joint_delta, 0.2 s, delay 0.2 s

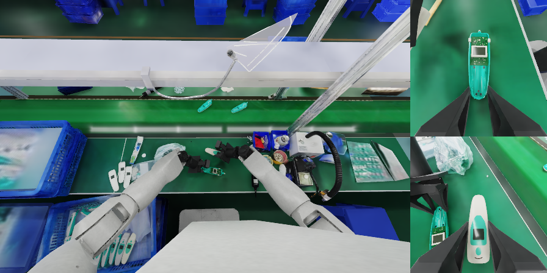R joints -5 -22 35 74 6 -12 37, 485 -35 73, 28 65 -71, 92 -39 1, 37. L joints 13 26 -50 -68 -18 -1 53, 400 53 19, -11 -56 -82, -98 19 1, 32. Torso joints -65. Base. Camera 159 59 963, 44 -2 -90, -2 -100 2

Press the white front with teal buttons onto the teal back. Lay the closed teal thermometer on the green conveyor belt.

R520442514536504558554490 L500500500500500500500498 B500500500
